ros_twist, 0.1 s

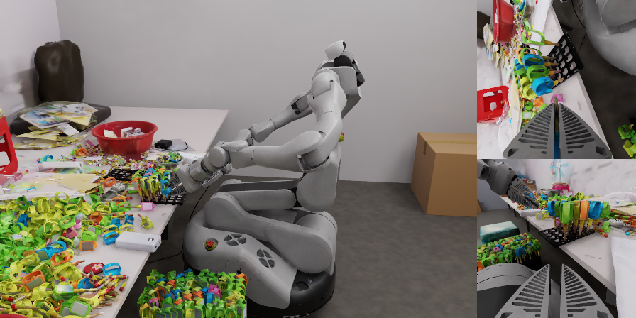R 261 22 17, 35 85 -40, 93 -38 0, 18. L 288 300 96, 75 -25 -62, -59 18 -79, 6. Base. Camera -432 1803 829, 27 -90 -34, -96 -28 0

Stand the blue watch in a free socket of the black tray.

right_twist: {linear: {x: 0.000, y: 0.000, z: 0.000}, angular: {x: 0.00, y: 0.00, z: 0.00}}
right_gripper: {position: 0.020}
left_twist: {linear: {x: -0.076, y: -0.127, z: -0.027}, angular: {x: 1.03, y: -0.28, z: -1.18}}
left_gripper: {position: 0.000}
cmd_vel: {linear: {x: 0.000, y: 0.000}, angular: {z: 0.00}}
